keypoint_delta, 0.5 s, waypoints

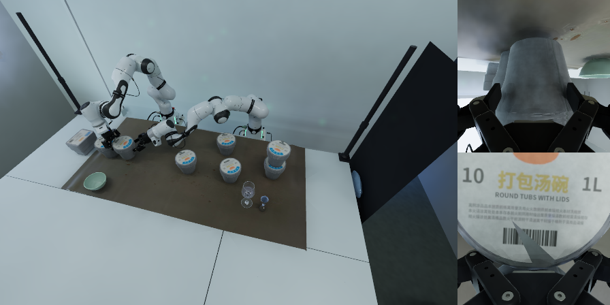R -806 1058 1035, 21 98 -5, -19 -1 -98, 88. L -694 1070 1043, -86 48 -16, 20 2 -98, 88. Camera 1171, 0 74 68, 100 0 0

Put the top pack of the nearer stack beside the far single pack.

R507528501510498500510499499 L500532493497486493494491493
